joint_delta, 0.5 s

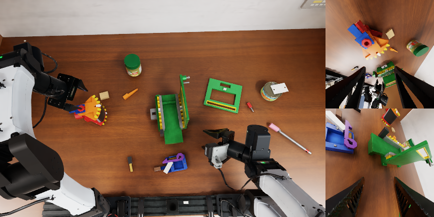R joints 0 65 9 7 -46 -87, 223 -127 58, 46 72 -53, 79 -5 62, 61. L joints 18 108 97 -81 22 -49, 349 303 169, 11 -37 -92, 92 -33 23, 58. Camera 67 31 785, 36 0 -93, -2 -100 -1

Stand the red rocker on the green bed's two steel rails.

R500500500500500500501 L602569518496532416501
